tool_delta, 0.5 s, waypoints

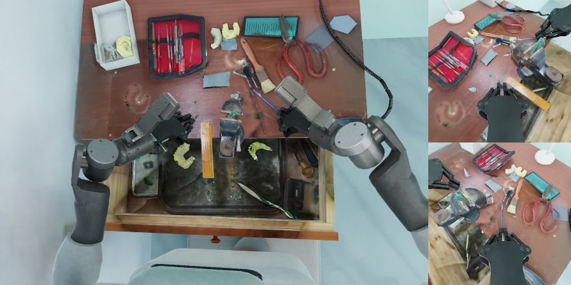R 32 906 214, -50 75 44, 66 0 75, 6. L -190 911 206, 56 69 46, 63 0 -78, 9. Camera 952, -14 98 16, 99 14 0

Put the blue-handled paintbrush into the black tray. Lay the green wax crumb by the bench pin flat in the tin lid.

R420421470513506487494 L411517449509493490497
